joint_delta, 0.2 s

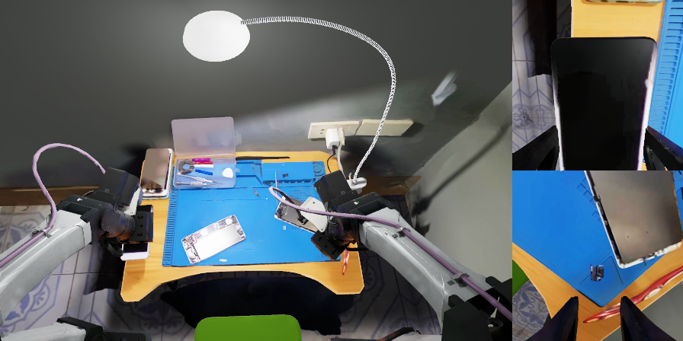R joints 25 88 53 -49 0 -24, 246 -198 69, 10 5 -99, 74 -67 4, 31. L joints -12 81 45 -44 -4 -18, 254 265 64, 19 2 -98, 11 -99 0, 63. Camera 19 -34 834, 47 2 -88, 3 -100 0

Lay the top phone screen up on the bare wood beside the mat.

R500496494500502502501 L496505497508501501496
